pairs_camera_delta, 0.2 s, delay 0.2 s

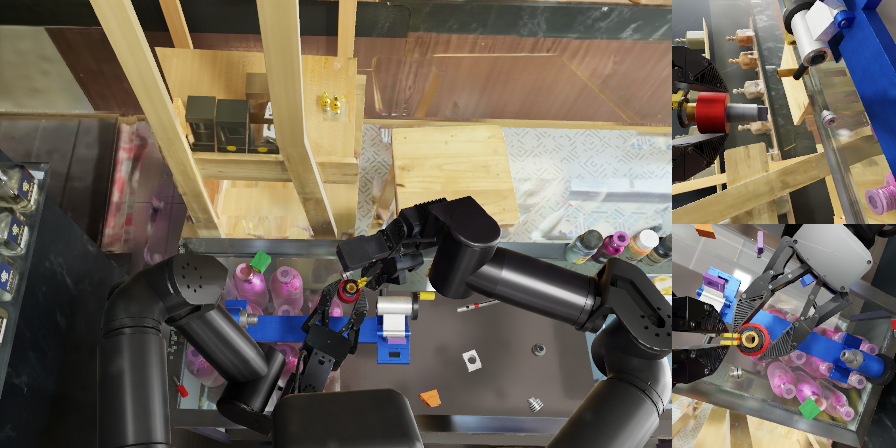R 67 104 1162, -28 43 86, -36 -88 32, 11. L 25 132 1196, 33 -69 65, -90 -44 0, 43. Camera 1342, 2 -39 -92

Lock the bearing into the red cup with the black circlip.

R: position x=-2 y=+3 z=+5 rotation rx=-0.1 ry=-0.2 rz=+0.1 grip=-11 | L: position x=+0 y=+0 z=+0 grip=-43
